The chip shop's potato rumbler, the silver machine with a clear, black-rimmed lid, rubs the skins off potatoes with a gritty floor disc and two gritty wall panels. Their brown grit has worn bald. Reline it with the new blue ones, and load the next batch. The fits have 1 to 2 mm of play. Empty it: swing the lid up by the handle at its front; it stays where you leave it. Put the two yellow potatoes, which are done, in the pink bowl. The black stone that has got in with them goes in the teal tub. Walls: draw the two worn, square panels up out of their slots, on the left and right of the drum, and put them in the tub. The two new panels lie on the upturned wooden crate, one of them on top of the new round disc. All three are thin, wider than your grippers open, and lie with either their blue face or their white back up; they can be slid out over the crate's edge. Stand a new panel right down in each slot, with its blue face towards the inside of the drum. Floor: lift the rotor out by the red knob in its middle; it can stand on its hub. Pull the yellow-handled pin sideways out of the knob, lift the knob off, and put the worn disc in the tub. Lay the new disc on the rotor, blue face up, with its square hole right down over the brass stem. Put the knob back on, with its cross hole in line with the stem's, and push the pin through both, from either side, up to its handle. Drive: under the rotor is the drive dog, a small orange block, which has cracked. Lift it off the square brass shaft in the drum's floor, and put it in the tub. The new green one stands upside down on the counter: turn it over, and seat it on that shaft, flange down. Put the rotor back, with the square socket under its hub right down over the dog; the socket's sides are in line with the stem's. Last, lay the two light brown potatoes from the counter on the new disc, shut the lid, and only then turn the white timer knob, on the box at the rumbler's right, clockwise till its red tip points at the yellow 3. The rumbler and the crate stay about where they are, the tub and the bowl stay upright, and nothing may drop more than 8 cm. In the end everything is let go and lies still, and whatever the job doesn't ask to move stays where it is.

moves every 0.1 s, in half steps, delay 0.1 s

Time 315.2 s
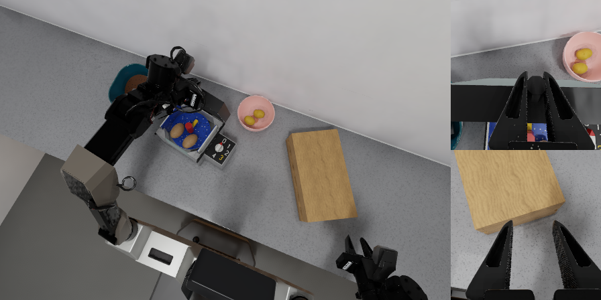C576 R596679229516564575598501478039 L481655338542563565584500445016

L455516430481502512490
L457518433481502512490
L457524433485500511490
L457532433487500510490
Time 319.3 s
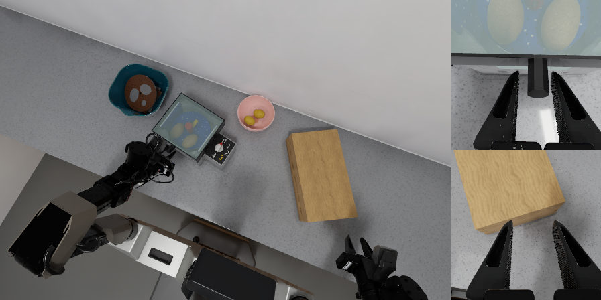C576 R596679229516564575598501478039 L455700298538572559584500445031

L494428476502500499500
L510422487502500499500
L542424496492500506492
L568428502483502511492
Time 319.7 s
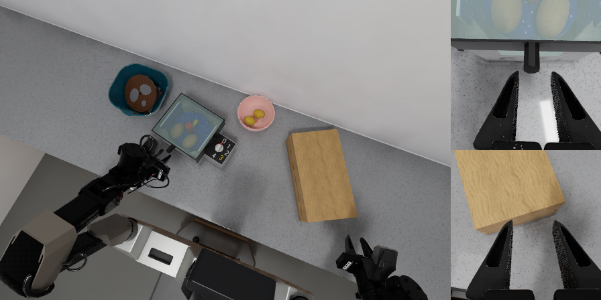C576 R596679229516564575598501478039 L455688294534575556585501447028

L588446509482506510500
L591474510482504510500
L587492511481504512500
L561500507487506510500
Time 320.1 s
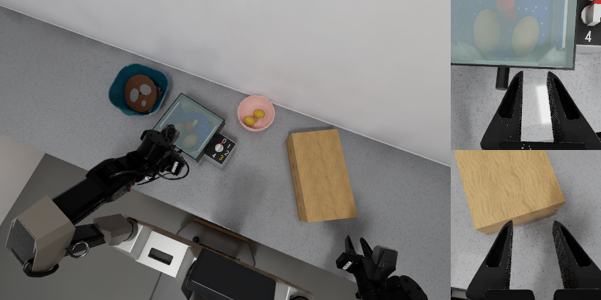C576 R596679229516564575598501478039 L469679296529583547584501446024

L560512509488504507500
L565522510486500508500
L580520516488500507500
L555524507489502509500
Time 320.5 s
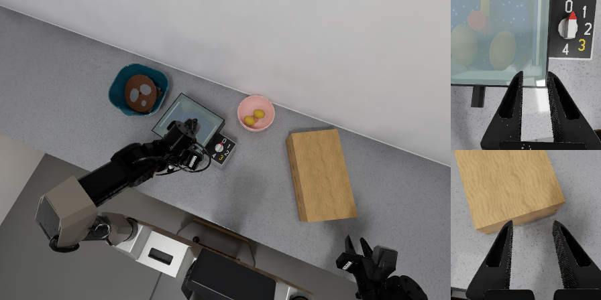C576 R596679229516564575598501478039 L481680299526588541584500446024

L548536506490502508500
L544542508492500506500
L546538507493502503500
L537534506493500503500
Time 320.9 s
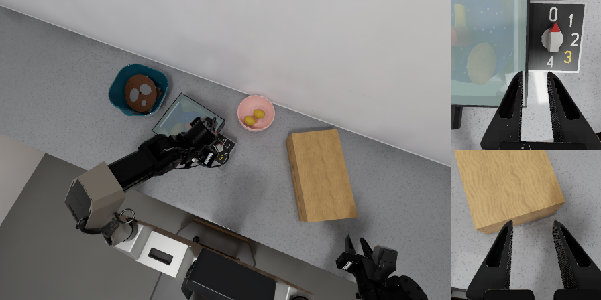C576 R596679229516564575598501478039 L489686300523591536583501445024

L528526506494500502500
L520522502
L518520501496500502500
L515516500
